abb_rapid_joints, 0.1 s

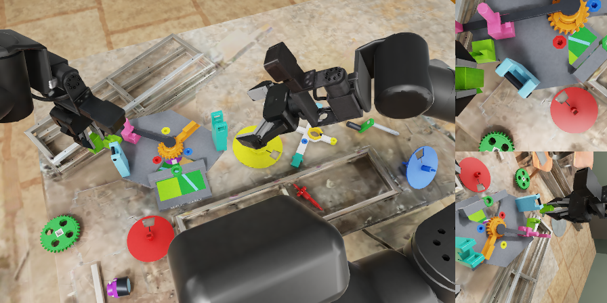R joints -83 -82 65 -138 -99 45 0, 387 -123 327, 45 69 -57, 84 -55 0, 106. L joints 52 150 41 -83 27 -16 -67, 512 182 241, 1 1 -100, -64 77 0, 24. Camera 12 44 877, 48 -18 -86, -35 -94 0
T_ROB_R: MoveAbsJ [-83.0,-81.8,65.1,-138.0,-99.3,44.5,0.1], vmax, fine, tool0;
T_ROB_R: g_MoveTo 106.4;
T_ROB_L: MoveAbsJ [52.3,149.9,41.3,-82.6,27.4,-15.8,-67.3], vmax, fine, tool0;
T_ROB_L: g_MoveTo 24.0;

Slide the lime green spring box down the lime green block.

T_ROB_R: g_MoveTo 106.6;
T_ROB_L: MoveAbsJ [53.7,152.2,42.2,-79.3,29.0,-14.0,-67.7], vmax, fine, tool0;
T_ROB_L: g_MoveTo 0.1;
